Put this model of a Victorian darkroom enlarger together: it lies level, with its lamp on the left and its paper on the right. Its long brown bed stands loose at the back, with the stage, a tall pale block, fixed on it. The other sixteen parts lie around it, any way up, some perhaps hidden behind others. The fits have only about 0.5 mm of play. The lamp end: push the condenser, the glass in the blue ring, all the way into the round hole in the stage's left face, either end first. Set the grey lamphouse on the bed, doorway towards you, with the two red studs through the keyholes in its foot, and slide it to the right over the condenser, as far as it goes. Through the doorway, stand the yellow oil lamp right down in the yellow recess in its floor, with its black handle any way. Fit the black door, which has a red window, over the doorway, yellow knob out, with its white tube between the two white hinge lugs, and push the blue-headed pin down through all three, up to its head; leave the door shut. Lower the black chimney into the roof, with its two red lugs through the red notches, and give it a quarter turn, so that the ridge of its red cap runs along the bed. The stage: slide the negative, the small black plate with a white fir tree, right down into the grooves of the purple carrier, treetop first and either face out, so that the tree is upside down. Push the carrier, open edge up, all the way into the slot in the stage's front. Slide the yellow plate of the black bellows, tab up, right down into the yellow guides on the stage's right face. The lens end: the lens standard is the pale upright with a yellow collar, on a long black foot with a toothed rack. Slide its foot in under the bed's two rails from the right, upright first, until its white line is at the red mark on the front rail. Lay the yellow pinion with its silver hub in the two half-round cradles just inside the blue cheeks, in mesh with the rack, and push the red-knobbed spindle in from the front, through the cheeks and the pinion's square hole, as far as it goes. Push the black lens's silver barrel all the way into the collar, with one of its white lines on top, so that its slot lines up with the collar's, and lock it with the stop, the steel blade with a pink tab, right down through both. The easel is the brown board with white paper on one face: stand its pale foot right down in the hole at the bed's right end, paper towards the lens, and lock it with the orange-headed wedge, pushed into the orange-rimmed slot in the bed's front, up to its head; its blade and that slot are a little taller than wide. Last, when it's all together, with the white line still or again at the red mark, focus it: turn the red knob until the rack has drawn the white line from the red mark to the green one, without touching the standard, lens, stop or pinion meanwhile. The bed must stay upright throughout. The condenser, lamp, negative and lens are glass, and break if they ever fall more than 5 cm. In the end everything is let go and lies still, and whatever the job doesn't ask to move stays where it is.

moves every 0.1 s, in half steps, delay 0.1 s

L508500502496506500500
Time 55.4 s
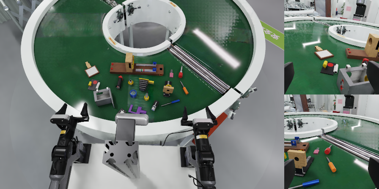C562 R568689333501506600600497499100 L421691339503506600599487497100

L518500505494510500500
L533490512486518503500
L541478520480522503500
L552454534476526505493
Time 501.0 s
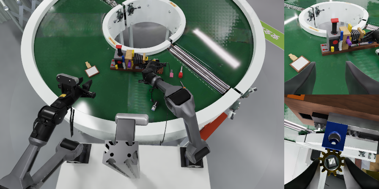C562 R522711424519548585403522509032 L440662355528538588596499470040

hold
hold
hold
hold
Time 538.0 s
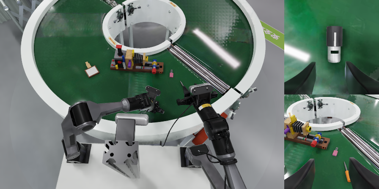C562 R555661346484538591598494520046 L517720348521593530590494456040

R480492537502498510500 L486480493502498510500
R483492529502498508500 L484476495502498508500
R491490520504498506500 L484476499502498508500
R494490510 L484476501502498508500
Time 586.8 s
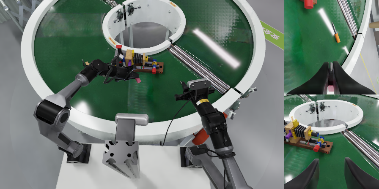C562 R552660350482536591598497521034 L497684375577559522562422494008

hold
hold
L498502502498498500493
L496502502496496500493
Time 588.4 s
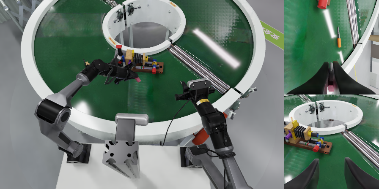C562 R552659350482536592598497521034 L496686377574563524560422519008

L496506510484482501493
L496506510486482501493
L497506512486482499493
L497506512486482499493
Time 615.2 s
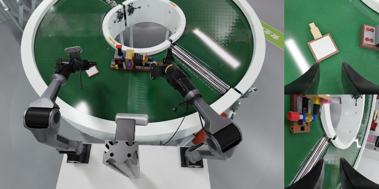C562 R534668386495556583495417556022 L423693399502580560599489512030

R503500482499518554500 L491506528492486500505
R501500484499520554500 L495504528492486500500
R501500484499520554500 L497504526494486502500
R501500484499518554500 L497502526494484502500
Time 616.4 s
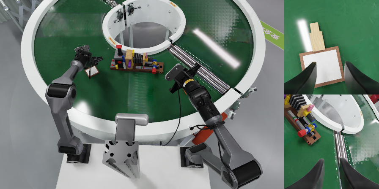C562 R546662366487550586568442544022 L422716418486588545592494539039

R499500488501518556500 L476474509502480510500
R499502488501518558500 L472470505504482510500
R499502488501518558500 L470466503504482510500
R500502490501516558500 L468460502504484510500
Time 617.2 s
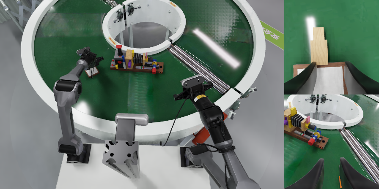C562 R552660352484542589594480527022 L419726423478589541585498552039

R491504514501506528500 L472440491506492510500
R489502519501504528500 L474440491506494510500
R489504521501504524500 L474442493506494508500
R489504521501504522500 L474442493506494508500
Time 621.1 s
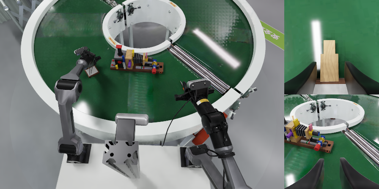C562 R552661350481537591598498521022 L413728426471587541583501556039

L496500504502500500461
L498500502502500500476
L500502500500500500477
L500502500500500500477
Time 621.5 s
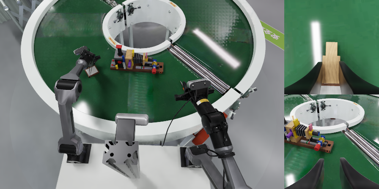C562 R552661350481537591598498521022 L413728427471586542582500557023

L500492500
L500482498
L500470498
L500460496
L502466494
L502472494
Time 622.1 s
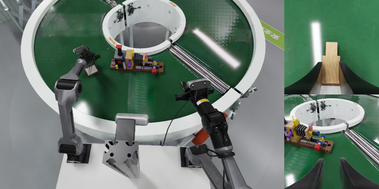C562 R552661350481537591598498521022 L413725427471586542582500557023

L502480496
L502484496
L502484496
L502486494
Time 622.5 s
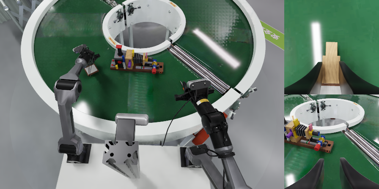C562 R552661350481537591598498521022 L412724427471586542582500557023

L502488496
L502490498
hold
hold
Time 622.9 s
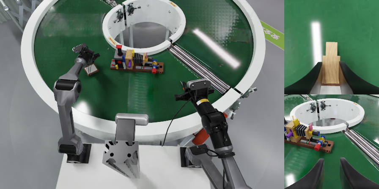C562 R552661350481537591598498521022 L413723427471586542582500557023

hold
hold
R492500502 L507494488500498494490
R486498505498498500500 L515488475500496490490
R476502507496496502500 L536484460501492482490
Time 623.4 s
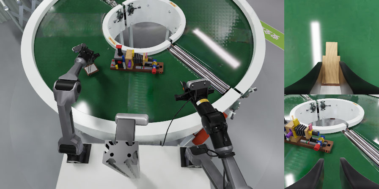C562 R552660350481537591598498522022 L413721426472586542582498557023

R470508509494496502500 L554484449499488476490
R476512507494496502500 L550494462499490480490
R474512507492498504500 L560496461499490476490
R468512510492496504500 L566498455497488472490
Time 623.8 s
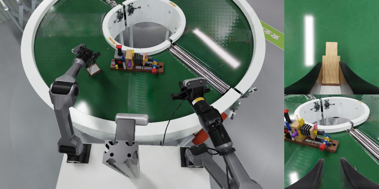C562 R548661351478539590597500524022 L419716420479588542578489561023

R464512510492498506500 L566500453497488472490
R459508520492500508500 L572498453497486470490
R451504528490502510500 L576500450494486468490
R455502528490502510500 L570504455495488470490
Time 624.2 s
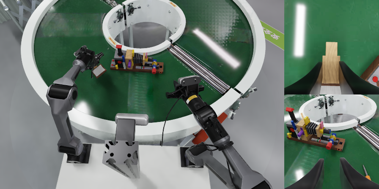C562 R541662354475542587597506525022 L429712413489590542572478566023

R453502530490504510500 L572504453492486468490
R451504532492504508500 L576504450490486464490
R461500528494504506500 L566506459490486468490
R461500526496506506500 L570506457488486469490
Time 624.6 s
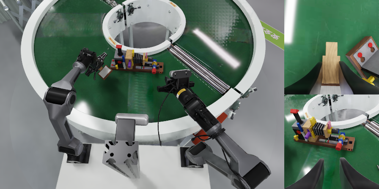C562 R532664360473546585596514523022 L439708407501591541563468571023

R457500528496504504500 L576506452488486465490
R465498522498506504500 L564510459489488471490
R469500520500504502500 L570508459486486467490
R469498518500506502500 L576506458484484463490
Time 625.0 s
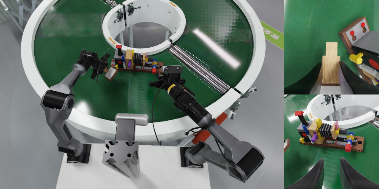C562 R524665364472547584596520521022 L449705400512591539553461575023

R479496513 L564512465486488469490
R482496511 L568510463484486467490
R484496509504504498500 L576506460482484461490
R494494506504504498500 L563510469484486469490
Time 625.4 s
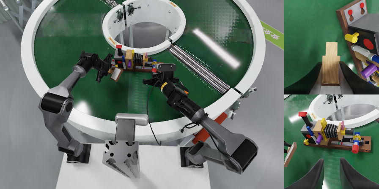C562 R517666367472548583595523520022 L458702395524590537541456580023

R494492506504504498500 L567506469484486467490
R488492507506504498500 L574502466482484461490
R482492507506504498500 L584498464478482455490
R480494507506504500500 L588494466476480451490
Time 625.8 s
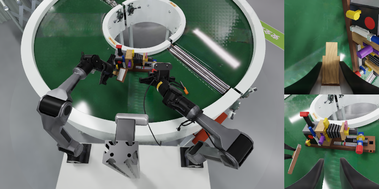C562 R513667369471548583595524519022 L467699390536587534529455585023

R484494507506504500500 L587492470476478451490
R486494507508504498500 L585492474474476453490
R496488504508504498500 L563502483478482465490
R496486504508504498500 L557502487478482467490
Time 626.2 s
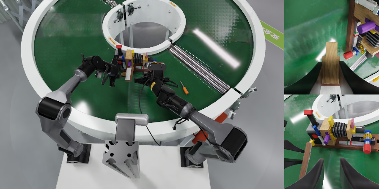C562 R507670370471548583595525519022 L478694385551580531512458590023

R498484504508504498500 L556504489478482467490
R498486504510504498500 L556504489478482467490
R502486502510502498500 L554504491479484471490
R504484502510502498500 L548506496479486473490
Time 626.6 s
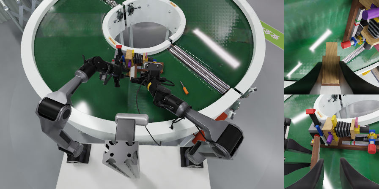C562 R504671372470548583595527519022 L484692383558575530501462592023

R508484502510502496500 L542508498479486477490
R510486502508504496500 L538510500481486479490
R516482499508506496500 L532512502483488481490
R516484499508506496500 L534512504485490483490
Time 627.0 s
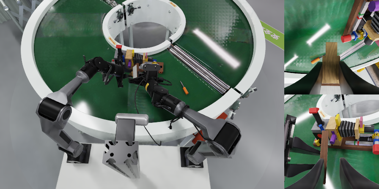C562 R502673372469547583594527520022 L488690382562573529495466594023

R516484501510504496500 L534512504483490483490
R516488503508504496500 L538512504483490481490
R516488501508504494500 L538510502483490483490
R518490499508504494500 L536510502485492485490
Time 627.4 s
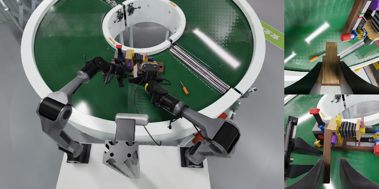C562 R501673373468546583594528520022 L489690382563572529492468594023

R522486499508506494500 L530510505487492487490
R524482497508506494500 L524514507487494487490
R526482497508506494500 L522514507487494489490
R526482497508506494500 L522514507487494489490
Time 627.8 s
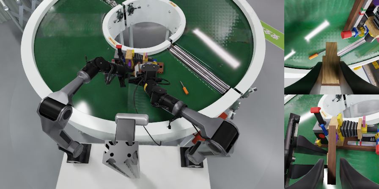C562 R500674373468546583594528521022 L491690382565571529491469595023

R524482497506506496500 L518512505492494490490
R520484499504506498500 L512508501494496492490
R512492499 L506504500496498496490
R506496500 L502504496
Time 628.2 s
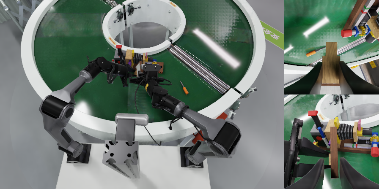C562 R503672373471545584595525520022 L493691383567569528487473595023

L500504496
L500504496
L500502496
L498502496
L498502498
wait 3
R499502514
R497502526502500502500
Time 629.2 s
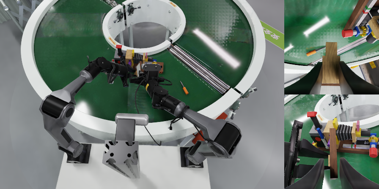C562 R503671373471545585595525519022 L493691383567569528487474596023

R497502526
R491504526
R489504525
R489504525
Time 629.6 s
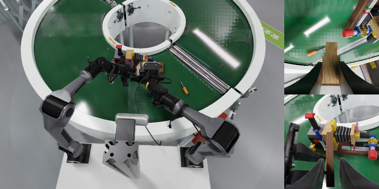C562 R503672376472544585595524519022 L493691382567569528487474596023

R489504523
R489504521
R489502521
R491502520
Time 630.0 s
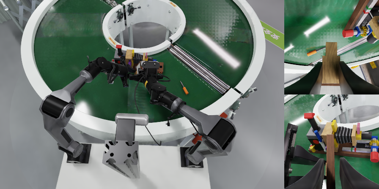C562 R502674378472544585595524519022 L493691382567569528487474596023

R493500516
R496498510
R496496508
R498494506
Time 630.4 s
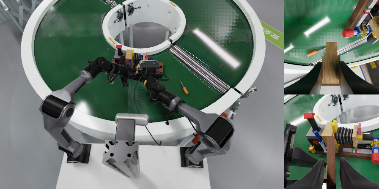C562 R501675380471544585595524519022 L493691382567569528487474596023

R498494506
R498494506
R498496504500500502477
R498498502500500502477
R498500502500500500490
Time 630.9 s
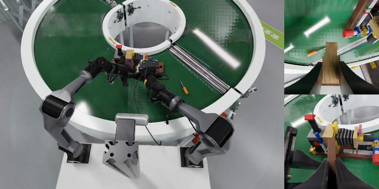C562 R501674381471544585595525519010 L493691382567569528487474596023

R500500502500500500491
R500500500500500500491
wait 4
L502500498500500500515
L502500498500500500515
L502500498500500500512
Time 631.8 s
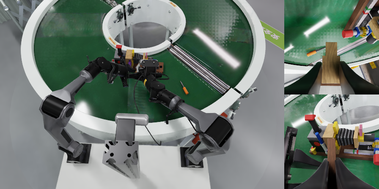C562 R501674381471544585595526519009 L493691383567569528487474596030

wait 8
L488490497
L477482489
L459464482
L445448477
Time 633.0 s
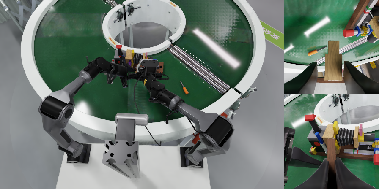C562 R501674381471544585595526519010 L492690381567569528487474596037

L457460482
R504496506 L455472486506506508500
R510494510 L450480492517512515500
R513490513500502498490 L446486497527516523500
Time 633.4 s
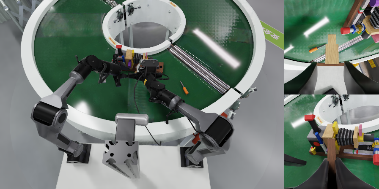C562 R502674381471544585595525519010 L484683378566569529488472595037

R511484514 L446490501533518526500
R515480521500504500490 L452496500535518528500
R521482529500506498490 L454498500535520528500
R526484533498508498490 L456496502537518530500
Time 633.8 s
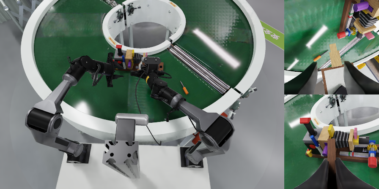C562 R505673384473545586596524517010 L476680377560572534503455589037

R528486533498508498490 L456496506539518530500
R530488539498508496490 L456494506539518530500
R532486543498508496490 L456494506539518530500
R534488546498508496490 L456492506540518532500
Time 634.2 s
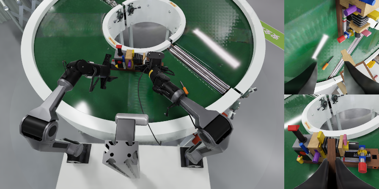C562 R510671390480547586597522511010 L470679375554573542520441578037

R534488544498508496490 L458492506540518532500
R532488547498508496490 L460490506540518534500
R532488547498508496490 L460490506540518534500
R530490547498506496490 L460490506540516534500
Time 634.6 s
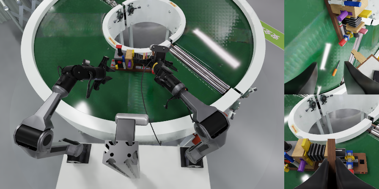C562 R518671397488550586598517503010 L464677373548572550538432562037

R532490547498506496490 L460490506540516536500
R530492547496506496490 L462488506540518536500
R530494547496504496490 L466486506540518538500
R528496545498504498490 L468486506540520538500
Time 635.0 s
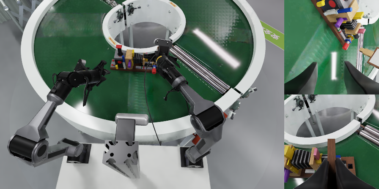C562 R525673405496555584599513496010 L459674370542570558555429544037

R528498545498502498490 L468486506540518538500
R526502545498502498490 L468486506540518538500
R522504545498500498490 L468484506542518538500
R522506543498500498490 L470484507542518540500
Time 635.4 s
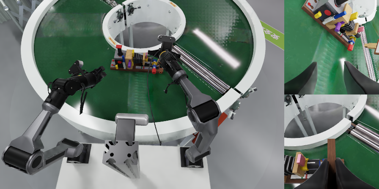C562 R531677412502560580599508491010 L454672366538565566570434525037

R520506541498500498490 L472482507540518542500
R514512537500498500490 L472480507540518542500
R508516534500496500490 L474480507540518542500
R503518530500496502490 L474480507540518542500
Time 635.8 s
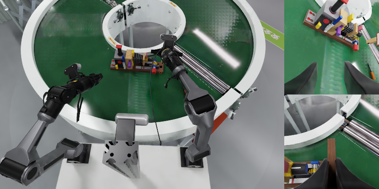C562 R536684417506565575599503489010 L450670363534560573583445506037

R499516530500496502490 L476480507540518542500
R493510526502494504490 L476480507540518544500
R489506521504494504490 L476480507540516544500
R485502517506494506490 L474478507540514544500
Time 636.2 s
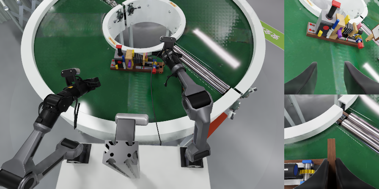C562 R538693421508570571599500489010 L446667359533553579591461488037

R483496515508494506490 L476480509536512542500
R483486515510494506490 L483482515530508535500
R483480513510494508490 L485482517525506529500
R483476513512494507490 L487484517523506527500
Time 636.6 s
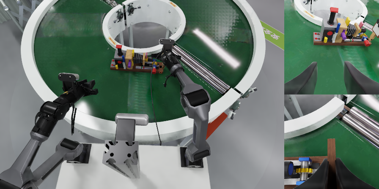C562 R538698422508572569599498490010 L443666356530547583595480478037

R481472513512494507490 L489484517523506527500
R482470511512494507490 L493486520519504521500
R482474511512494507490 L491486520517504517500
R481478513510494508490 L491484518517502517500
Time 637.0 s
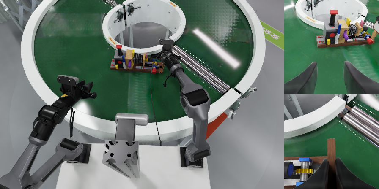C562 R537699422508572569600499490010 L441665354529544585596489473037

R481480513510494508490 L491486518515502517500
R480478511510496506490 L497488522513500511500
R482478509510496508490 L499490526510500510500
R482478509510496508490 L499490528508500510500
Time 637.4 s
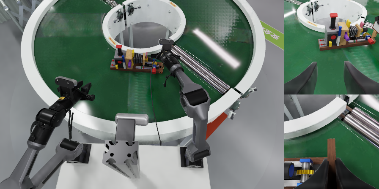C562 R537699423507571570600498491010 L440663352529541587596494471037

R482480509510496508490 L499492530508500508500
R482478509510496508490 L499490530508500508500
R486480505508496506490 L501492526506500506500
R490482502504498504490 L501494518
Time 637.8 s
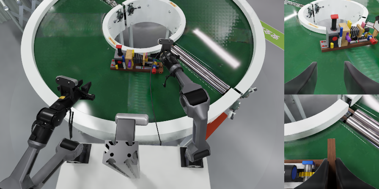C562 R536699424506570571600500492010 L440663353528540587596498471037

R494484500 L500492510
R496484500 L500490506
R498486500 L500492502
R498486500 L500494500
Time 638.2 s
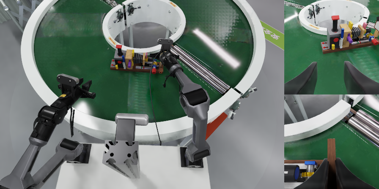C562 R535699424505570571600501493010 L440663355527539588596499471037

R498488500
R500492500
hold
hold
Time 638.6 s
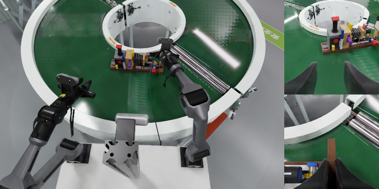C562 R534697424504569572600502493010 L440662355527539588596499471037

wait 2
R502504500
R504508500500502496490
R504512502
R502514500
R502516500
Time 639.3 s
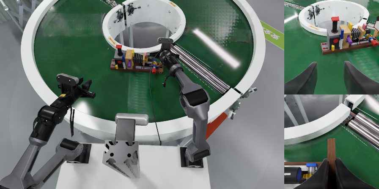C562 R535697424505568573600501492010 L440662355528539588596499471037

R500516498
R500516500
R500516500
R500514500
R500514500
R500512500
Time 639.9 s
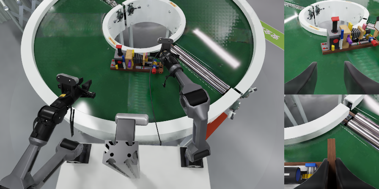C562 R535697424506568573600501492010 L440662355528539588596499471037

R498512500
R498508500
hold
hold
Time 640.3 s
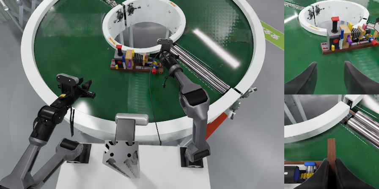C562 R535699424506569572600500492010 L440662355528539588596499471037

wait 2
R500502500
R500504500498502500490
R502506500
R500508500
R502506500
R502510500
